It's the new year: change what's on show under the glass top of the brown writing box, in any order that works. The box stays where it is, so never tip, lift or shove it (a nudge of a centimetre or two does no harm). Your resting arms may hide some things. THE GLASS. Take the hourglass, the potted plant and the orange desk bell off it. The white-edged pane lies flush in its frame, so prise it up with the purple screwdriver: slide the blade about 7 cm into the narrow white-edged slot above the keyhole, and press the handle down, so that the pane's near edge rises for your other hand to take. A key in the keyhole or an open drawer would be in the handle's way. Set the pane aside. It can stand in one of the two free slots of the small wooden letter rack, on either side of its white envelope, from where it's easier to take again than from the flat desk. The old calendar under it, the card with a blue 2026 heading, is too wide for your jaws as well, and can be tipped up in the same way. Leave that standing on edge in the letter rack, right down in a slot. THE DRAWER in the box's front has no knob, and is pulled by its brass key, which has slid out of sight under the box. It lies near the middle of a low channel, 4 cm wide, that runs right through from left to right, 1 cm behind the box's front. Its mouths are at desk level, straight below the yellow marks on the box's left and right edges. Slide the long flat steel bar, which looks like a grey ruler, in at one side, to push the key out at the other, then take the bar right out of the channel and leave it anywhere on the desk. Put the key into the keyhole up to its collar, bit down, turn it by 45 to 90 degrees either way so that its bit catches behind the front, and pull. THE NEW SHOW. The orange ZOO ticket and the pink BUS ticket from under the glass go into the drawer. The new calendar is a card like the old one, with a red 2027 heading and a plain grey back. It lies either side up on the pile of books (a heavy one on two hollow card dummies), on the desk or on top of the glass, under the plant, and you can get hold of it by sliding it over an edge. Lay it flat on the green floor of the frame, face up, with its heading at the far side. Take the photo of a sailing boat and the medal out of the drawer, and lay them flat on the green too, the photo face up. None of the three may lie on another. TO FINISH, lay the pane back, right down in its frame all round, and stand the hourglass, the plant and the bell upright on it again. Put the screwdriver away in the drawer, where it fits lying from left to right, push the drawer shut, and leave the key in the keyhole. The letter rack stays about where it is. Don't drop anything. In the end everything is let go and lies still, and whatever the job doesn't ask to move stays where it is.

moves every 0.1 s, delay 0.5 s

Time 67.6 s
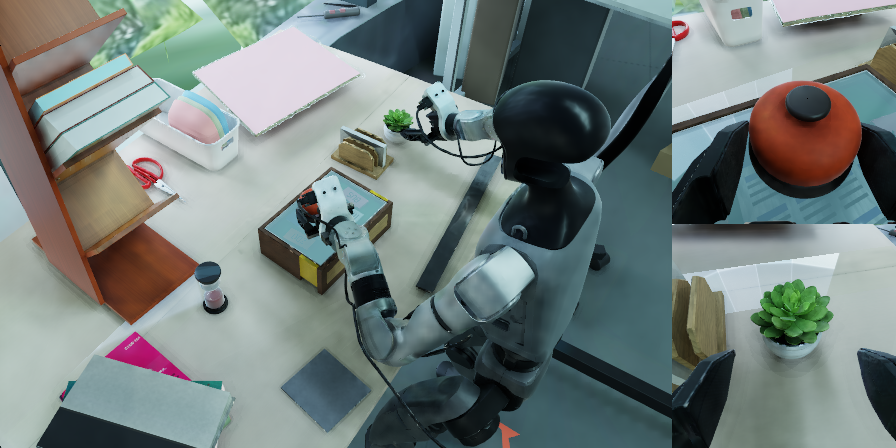C550 R548740515441552562574503568080e608715463 L493733456460536585591500542064e524721373

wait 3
L500490499
L499481499
L490480485500496499490
L481485471501491498490
L471493453501485498490
L469499445502483498490
L468501439502481498490
